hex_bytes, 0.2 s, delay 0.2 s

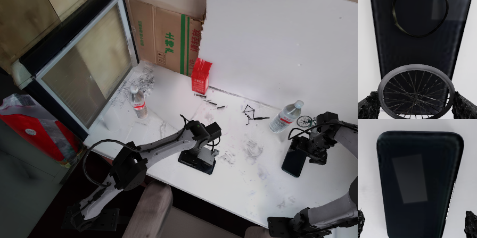R 547 819 266, -1 100 -3, 85 -1 -53, 92. L 62 831 264, -2 100 -1, -36 -2 -93, 67. Camera 871, 1 88 48, 100 -1 0

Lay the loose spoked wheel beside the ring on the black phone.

7FB8008057FB7F68070297FF7FF80780080080059E
